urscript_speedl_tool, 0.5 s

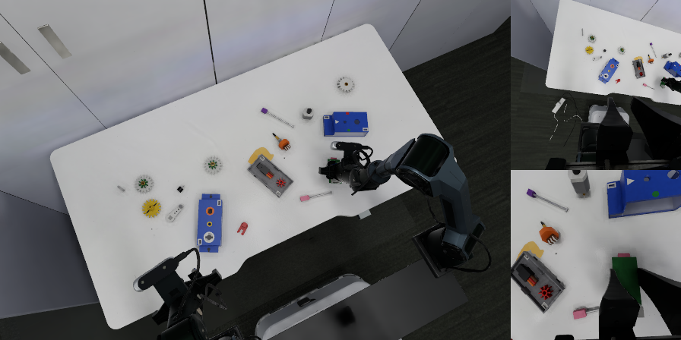R 277 1176 333, -12 91 39, 99 13 1, 39. L -117 845 -4, -12 91 40, 81 -14 56, 31. Camera 1229, 2 96 27, 100 -2 0

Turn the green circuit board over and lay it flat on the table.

speedl(in_tool([-0.013, -0.047, 0.003, 0.05, -0.23, 0.37]), a=5) # right
rq_move(195) # right
speedl(in_tool([0.057, 0.082, 0.049, -0.24, -0.27, -0.25]), a=5) # left
rq_move(179) # left
